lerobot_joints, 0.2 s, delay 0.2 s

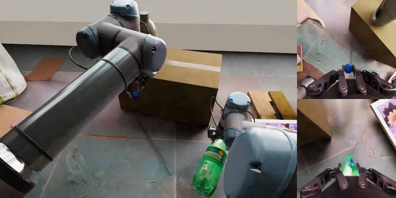R joints 76 -77 120 -137 -89 -164, 515 -282 67, 6 0 -100, -49 -87 -3, 56. L joints 56 -81 75 -84 -90 115, 537 88 376, -1 -1 -100, 52 -85 0, 31. Camera -8 -3 866, 72 6 -69, 3 -100 -5
{"right_j1.pos": 75.5, "right_j2.pos": -77.3, "right_j3.pos": 120.3, "right_j4.pos": -136.7, "right_j5.pos": -89.2, "right_j6.pos": -164.1, "right_grip.pos": 64, "left_j1.pos": 56.0, "left_j2.pos": -80.6, "left_j3.pos": 74.5, "left_j4.pos": -84.0, "left_j5.pos": -90.5, "left_j6.pos": 115.4, "left_grip.pos": 35}

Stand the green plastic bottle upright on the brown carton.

{"right_j1.pos": 82.7, "right_j2.pos": -85.0, "right_j3.pos": 126.0, "right_j4.pos": -153.1, "right_j5.pos": -84.5, "right_j6.pos": -166.6, "right_grip.pos": 18, "left_j1.pos": 56.0, "left_j2.pos": -80.6, "left_j3.pos": 74.5, "left_j4.pos": -84.0, "left_j5.pos": -90.5, "left_j6.pos": 115.4, "left_grip.pos": 1}
